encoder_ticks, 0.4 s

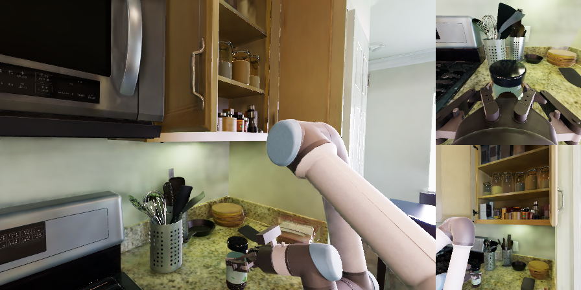R joints -197 -36 140 -263 -74 -6, 543 45 108, 94 0 -34, 0 -100 -1, 65. Camera 135 583 494, 68 -73 -4, -73 -68 2
-195,1636,3643,-943,1207,1982,65

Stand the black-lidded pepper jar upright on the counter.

-186,1631,3615,-912,1198,1984,25
